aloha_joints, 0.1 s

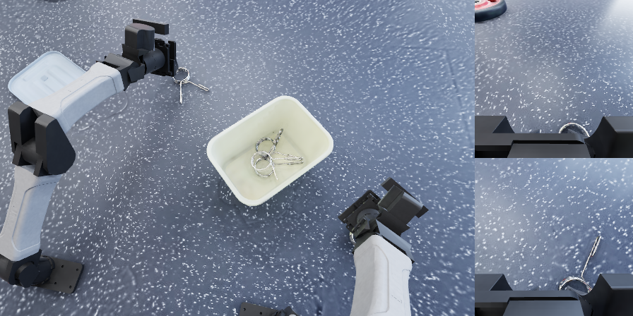R joints -29 87 44 -17 4 7, 271 -459 27, 41 -30 -86, -59 -80 0, 46. L joints -14 152 133 -17 -8 -7, 661 161 41, 81 -6 -58, -6 -100 2, 45. Camera 129 -183 717, 36 8 -93, 20 -98 -1
[-0.244, 2.652, 2.326, -0.302, -0.140, -0.123, 0.61, -0.498, 1.514, 0.768, -0.293, 0.063, 0.122, 0.62]

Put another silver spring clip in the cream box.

[-0.252, 2.707, 2.382, -0.336, -0.124, -0.103, 0.61, -0.516, 1.513, 0.734, -0.261, 0.071, 0.136, 0.62]
